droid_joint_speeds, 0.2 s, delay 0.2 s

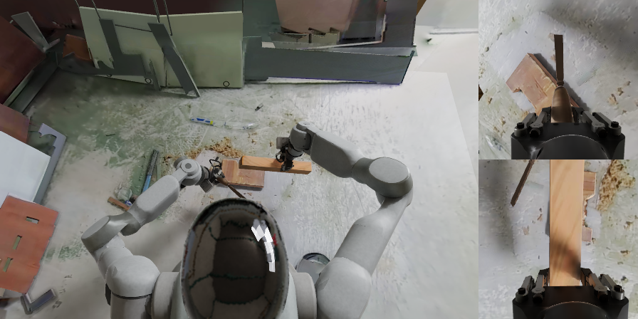R joints 27 57 -88 72 31 -25 -49, 550 -172 242, 5 14 -99, 100 6 6, 44. L joints 31 -55 23 -84 47 -11 54, 499 85 166, 27 -36 -89, -60 67 -45, 32. Camera -11 1 1506, 42 1 -91, 5 -100 2

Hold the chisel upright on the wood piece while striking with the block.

[-0.39, 0.04, -0.17, -0.07, -0.16, -0.03, 0.38, 1.00, -0.08, -0.27, -0.17, 0.88, -0.70, -0.02, 0.50, 1.00]
